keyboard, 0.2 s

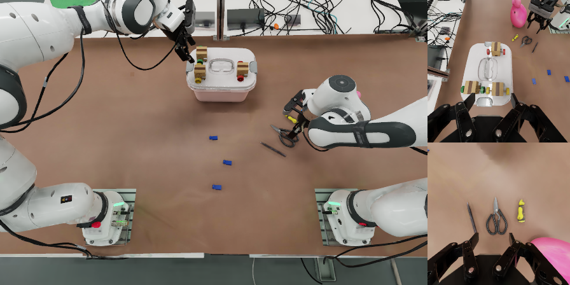R 363 827 335, 0 100 -1, 69 1 72, 75. L -95 645 607, 42 91 1, -2 2 -100, 84. Camera 932, -1 95 32, 100 1 0

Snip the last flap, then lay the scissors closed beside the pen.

R> d1 z9
